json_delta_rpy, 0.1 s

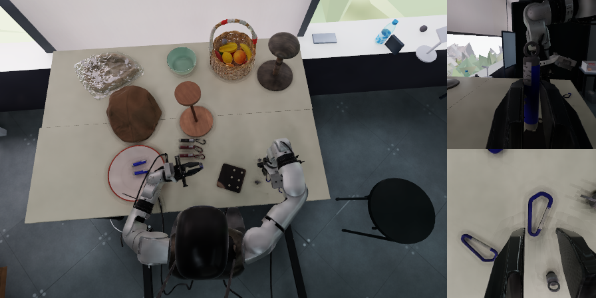R 258 -232 32, -17 -2 -98, -21 98 1, 26. L 260 36 150, 22 -94 26, -97 -23 -1, 12. Camera 62 -43 989, 30 -1 -95, -1 -100 1

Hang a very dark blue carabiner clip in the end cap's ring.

{"right": {"position": {"x": 0.3, "y": -0.6, "z": 0.0}, "grip": 0.33}, "left": {"position": {"x": 0.0, "y": 0.0, "z": -0.6}, "grip": 0.00}}
